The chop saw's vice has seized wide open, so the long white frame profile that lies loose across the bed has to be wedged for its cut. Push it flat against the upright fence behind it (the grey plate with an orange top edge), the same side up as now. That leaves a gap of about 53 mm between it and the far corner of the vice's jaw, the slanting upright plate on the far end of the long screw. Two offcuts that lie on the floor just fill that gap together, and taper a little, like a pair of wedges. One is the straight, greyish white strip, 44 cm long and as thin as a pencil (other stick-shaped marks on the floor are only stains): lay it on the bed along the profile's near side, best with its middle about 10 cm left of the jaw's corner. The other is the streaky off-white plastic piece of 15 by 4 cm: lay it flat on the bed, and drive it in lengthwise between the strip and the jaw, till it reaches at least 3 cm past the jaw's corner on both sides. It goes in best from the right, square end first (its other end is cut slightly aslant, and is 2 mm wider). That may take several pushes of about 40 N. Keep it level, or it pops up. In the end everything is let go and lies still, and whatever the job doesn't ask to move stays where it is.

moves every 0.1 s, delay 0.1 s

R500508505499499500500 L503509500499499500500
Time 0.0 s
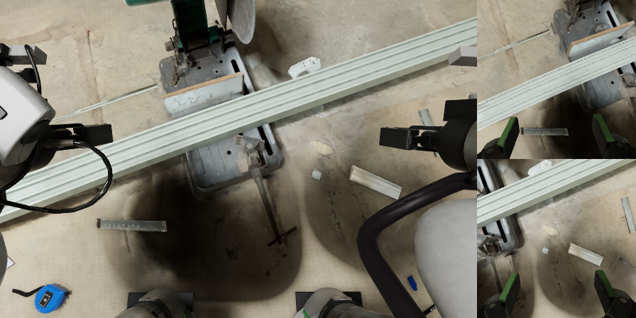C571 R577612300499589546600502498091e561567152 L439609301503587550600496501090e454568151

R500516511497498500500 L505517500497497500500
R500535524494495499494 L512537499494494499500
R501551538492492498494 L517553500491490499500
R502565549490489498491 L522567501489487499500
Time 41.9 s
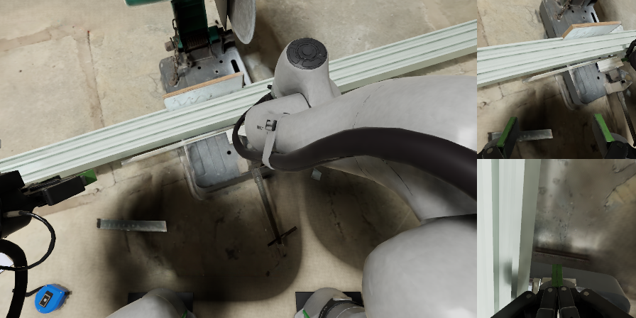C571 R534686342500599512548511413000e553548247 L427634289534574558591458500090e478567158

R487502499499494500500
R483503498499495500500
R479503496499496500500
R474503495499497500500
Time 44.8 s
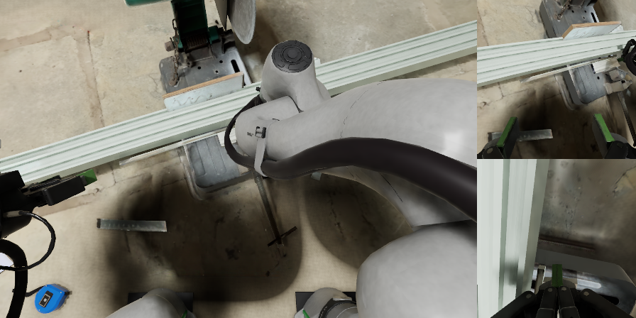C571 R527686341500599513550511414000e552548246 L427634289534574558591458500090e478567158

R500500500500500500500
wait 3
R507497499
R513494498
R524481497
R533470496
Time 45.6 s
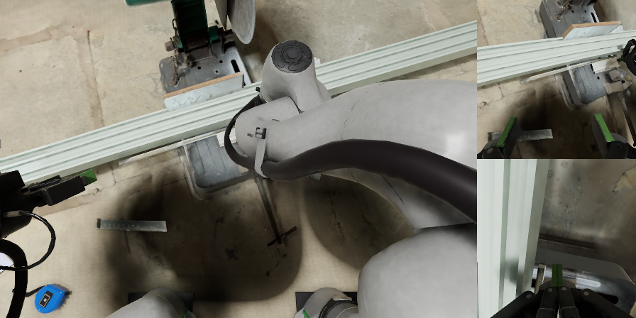C571 R528685341500599513550512414000e552548245 L427634289534574558591458500090e478567158

R534463494500500500514
R531460492499500500512
R524465490499500500527
R518471489499499500518
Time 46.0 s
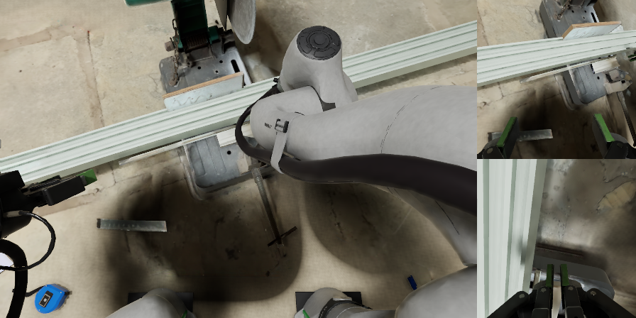C571 R537675341500599514550512414013e556545238 L427634289534574558591458500090e478567158

R515476489499499500535
R515480490499500500526
R516480491499500500536
R517480492499500500526
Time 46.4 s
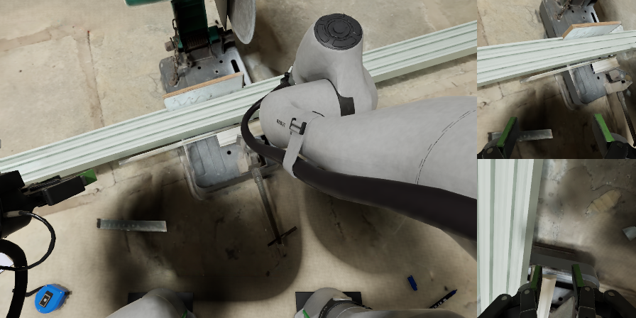C571 R541668339500599514550512414046e559542231 L427634289534574558591458500090e478567158

R517480492499500500534
R516480492499500500524
R513484493499500500522
R511488494500500500513
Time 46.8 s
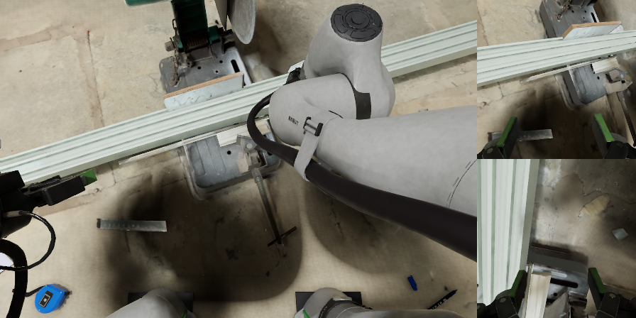C571 R545662337500599514550512414082e561541226 L427634289534574558591458500090e478567158

R508493496500500500505
R506497497
R505499499
R505500500
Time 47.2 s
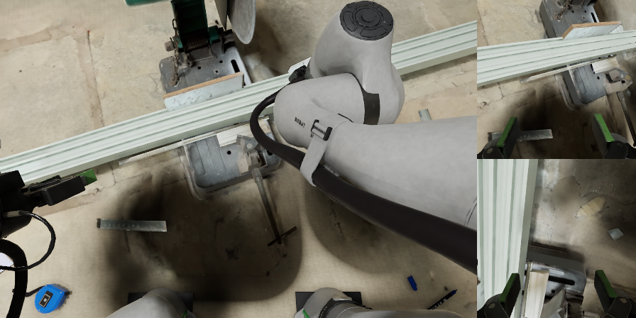C571 R546659336500599514550513414091e562541223 L427634289534574558591458500090e478567158

R504500501
R503500501
hold
hold
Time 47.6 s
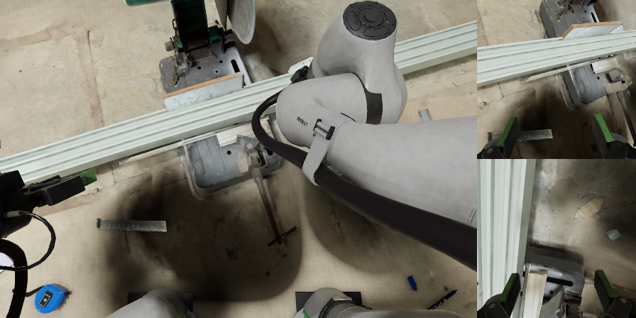C571 R547660335500599514550512414091e562541223 L427634289534574558591458500090e478567158

hold
hold
hold
hold
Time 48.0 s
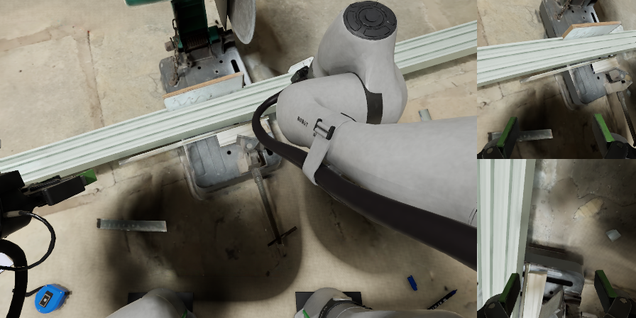C571 R547660335500599514550512414091e562541223 L427634289534574558591458500090e478567158

hold
hold
hold
hold
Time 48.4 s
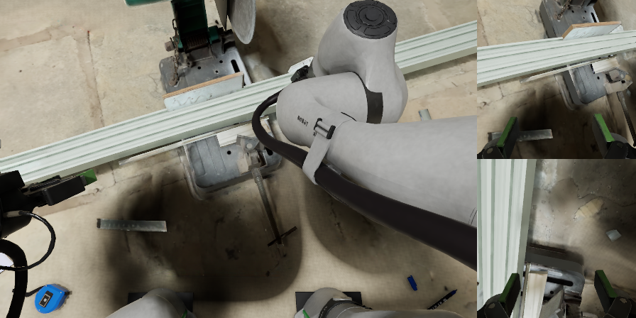C571 R547659336500599514550512414091e562541223 L427634289534574558591458500090e478567158

hold
hold
hold
hold
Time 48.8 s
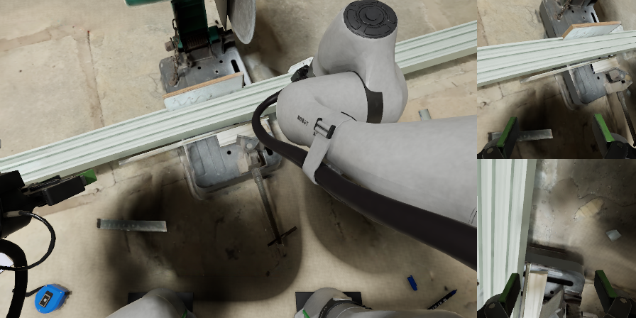C571 R547659336500599514550512414091e562541223 L427634289534574558591458500090e478567158

done
